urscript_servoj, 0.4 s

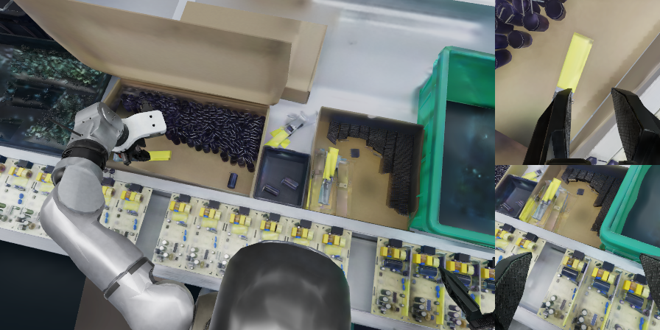R joints 37 -63 -97 -34 64 84 58, 161 -275 249, 72 34 -61, 38 -92 -6, 82. L joints -105 78 -130 34 -57 9 -60, 298 323 87, 15 -16 -98, -82 -56 -3, 29. Camera 50 34 766, 36 9 -93, 22 -98 -1
servoj([0.6484, -1.1044, -1.6981, -0.5920, 1.1246, 1.4584, 1.0201]) # right
rq_move(0) # right
servoj([-1.8299, 1.3692, -2.2666, 0.5978, -1.0020, 0.1636, -1.0558]) # left
rq_move(165) # left

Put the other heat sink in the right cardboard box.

servoj([-1.7134, 1.4008, -2.1611, 0.7979, -1.4537, 0.6481, -0.7646]) # left
rq_move(162) # left
